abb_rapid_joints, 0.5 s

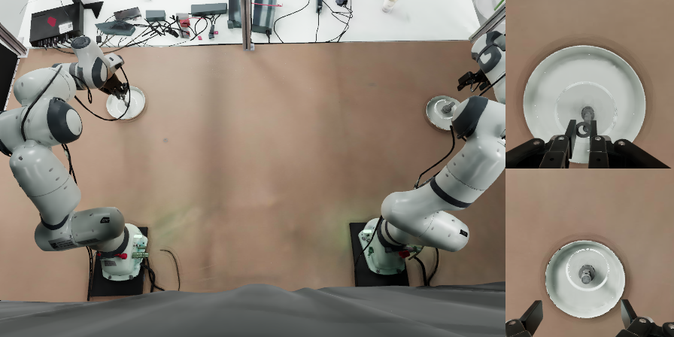R joints -29 34 -7 -85 5 119 -39, 581 -932 185, 0 0 -100, 1 -100 0, 87. L joints 10 32 -5 -105 4 137 3, 646 596 85, 0 0 -100, 1 -100 0, 19. Camera -143 -3 1309, 33 0 -95, -2 -100 -1
T_ROB_R: MoveAbsJ [-29.2,33.9,-7.1,-85.3,5.2,119.2,-38.6], vmax, fine, tool0;
T_ROB_R: g_MoveTo 87.4;
T_ROB_L: MoveAbsJ [10.2,31.6,-5.0,-104.7,4.3,136.7,2.6], vmax, fine, tool0;
T_ROB_L: g_MoveTo 18.5;

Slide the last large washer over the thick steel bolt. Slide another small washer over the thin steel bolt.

T_ROB_L: MoveAbsJ [10.7,31.8,-5.7,-104.6,4.3,136.6,2.5], vmax, fine, tool0;
T_ROB_L: g_MoveTo 0.0;
